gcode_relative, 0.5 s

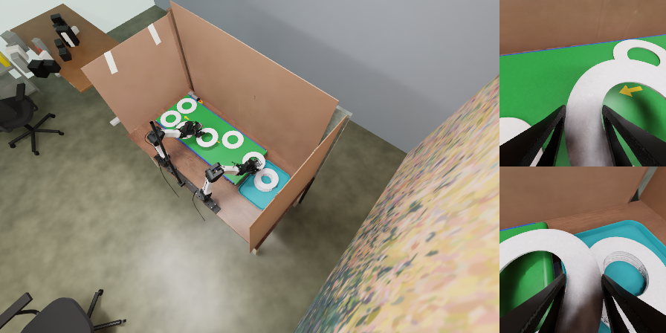R 486 -410 108, 74 -24 -62, -31 -95 0, 49. L 422 210 132, 79 -16 -59, -20 -98 0, 50. Camera -278 -984 2001, 34 30 -89, 66 -75 0

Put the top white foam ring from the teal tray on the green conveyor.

T1 G91 G1 X15.3 Y70.8 Z1.4 A-0.2 B0.1 C6.1 S44.4
T2 G91 G1 X15.2 Y34.9 Z-0.5 A0.2 B0.0 C5.5 S45.4
